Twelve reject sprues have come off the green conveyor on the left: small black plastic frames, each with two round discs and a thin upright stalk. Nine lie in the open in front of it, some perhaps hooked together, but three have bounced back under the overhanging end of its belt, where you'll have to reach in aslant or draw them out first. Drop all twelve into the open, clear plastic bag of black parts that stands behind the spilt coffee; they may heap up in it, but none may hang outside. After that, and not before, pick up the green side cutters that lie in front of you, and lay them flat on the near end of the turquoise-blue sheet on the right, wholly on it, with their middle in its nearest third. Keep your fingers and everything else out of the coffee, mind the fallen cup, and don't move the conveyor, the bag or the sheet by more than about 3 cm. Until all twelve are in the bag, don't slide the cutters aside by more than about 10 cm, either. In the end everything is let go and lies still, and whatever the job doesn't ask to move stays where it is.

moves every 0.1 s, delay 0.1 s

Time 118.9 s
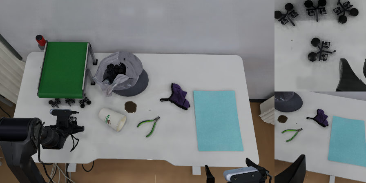C568 R566691263492566575599495515125 L421754315503586551600500495027

L495512498
L495511498500498500500
L495509499
L496506500
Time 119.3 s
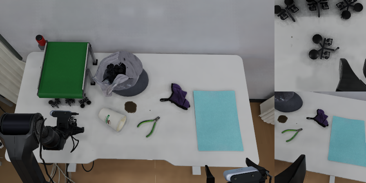C568 R566691263492566575599495515125 L420757314502586550600500496027

L497504500
L497503500
L497503500
L498503500
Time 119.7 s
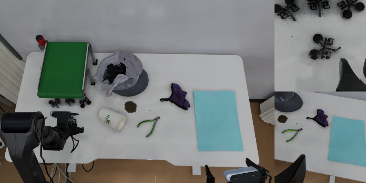C568 R566691263492566575599495515125 L419758314502586551600500497027

hold
hold
hold
hold
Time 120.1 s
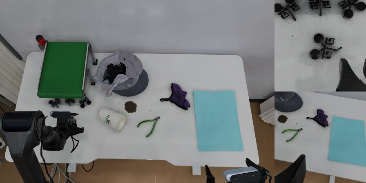C568 R566691263492566575599495515125 L419759314502586551600500497027

L497511509500498500500
L494523518500496500500
L494521517500497501500
L495519515501497501500
L496519513
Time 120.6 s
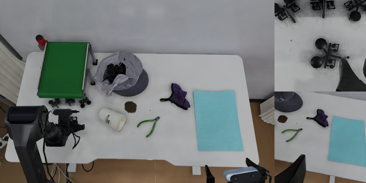C568 R566691263492566575599495515125 L418765319501586551600500499027

L497517511
L498513508
L499507504500499500488
L499503502500499500488
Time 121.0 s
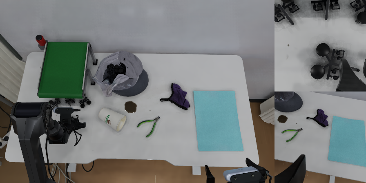C568 R566691263492566575599495515125 L418770322500586551600500500025

L499500500500499500493
hold
hold
hold
L499500500500499500484
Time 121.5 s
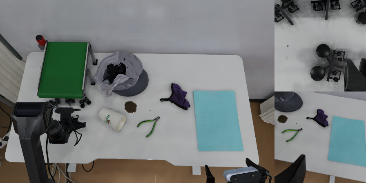C568 R566691263492566575599495515125 L418771323500586551600500500016

L499500500500499500484
hold
hold
hold
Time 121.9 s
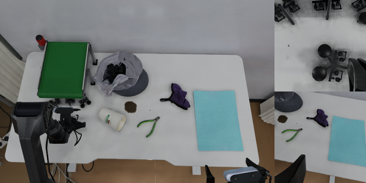C568 R566691263492566575599495515125 L417771323499586551600500500004

L500489500
L500478500
L500459499
L500447495
L500463492496500500497
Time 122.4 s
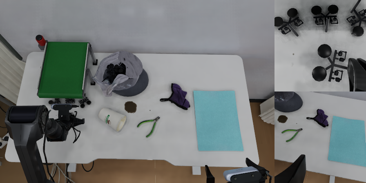C568 R566691263492566575599495515125 L417761326499584554600500501004

L500483491496500500497
L500498490496500500497
L500501491497500500497
L500501493
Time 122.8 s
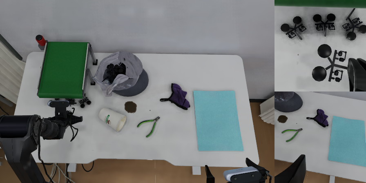C568 R566691263492566575599495515125 L417754325499585553600500501004

L500501494
L500501496
L500501497
hold
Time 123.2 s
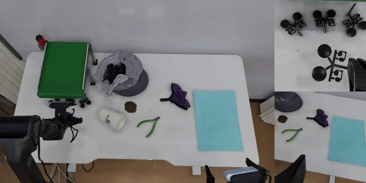C568 R566691263492566575599495515125 L417754323499586551600500501004

hold
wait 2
L507481505500503500497
L513462510499505500497
L521451516499507500497
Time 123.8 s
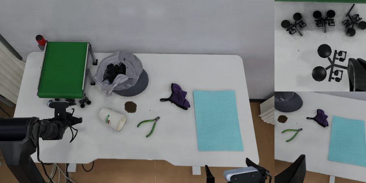C568 R566691263492566575599495515125 L418751323500586551600500500004

L527449522499509500497
L533453526499510499497
L537457528499511499497
L537465528500510499497
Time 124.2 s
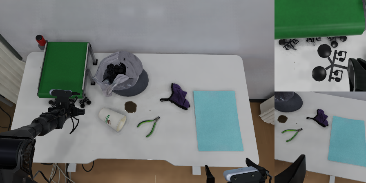C568 R566691263492566575599495515125 L426735330505587549600500491004

L536472528500509499497
L532478525500508500497
L533482526500508500497
L534488527499508500497
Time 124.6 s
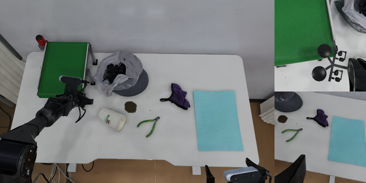C568 R566691263492566575599495515125 L437726338510587548598499481004

L533491526499508500497
L534494526499507500497
L536496527499507500497
L535497526500507500497
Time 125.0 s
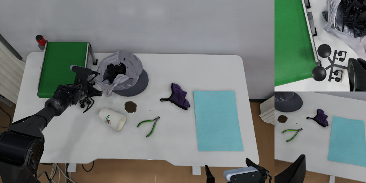C568 R566691263492566575599495515125 L447723346514588546596498474004

L536500527500507500497
L537503528500507500497
L535504526500506500497
L535509525500506500497
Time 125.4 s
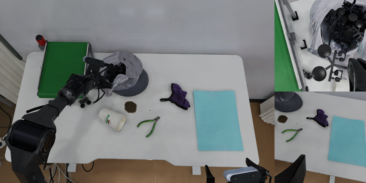C568 R566691263492566575599495515125 L458724354518588544594498467004

L535513525500505500497
L531512522500505500497
L526517518500504500497
L522520516500503500497
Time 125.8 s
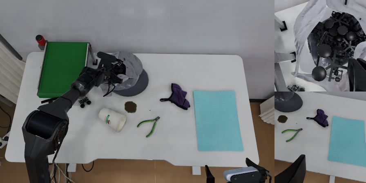C568 R566691263492566575599495515125 L468728361520588543593497462004

L517517512
L512515508
L509513506
L508507505502501500525
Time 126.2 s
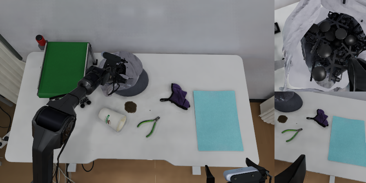C568 R566691263492566575599495515125 L471735364520589541592497461004

L508503505503501499525
L507500505503501499517
L507498505503501499500
L506499504
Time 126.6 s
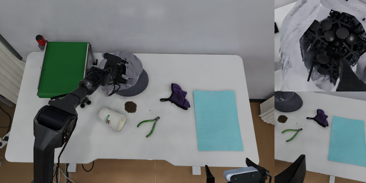C568 R566691263492566575599495515125 L472736364520589541592497461027

L506499504
L505499504
L504485503
L502470503
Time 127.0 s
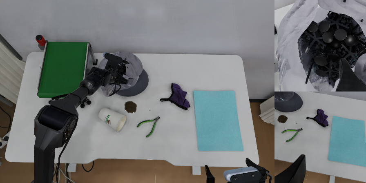C568 R566691263492566575599495515125 L473737364521589542592497460027

L501474501
L499481500
L499491499
L499496498
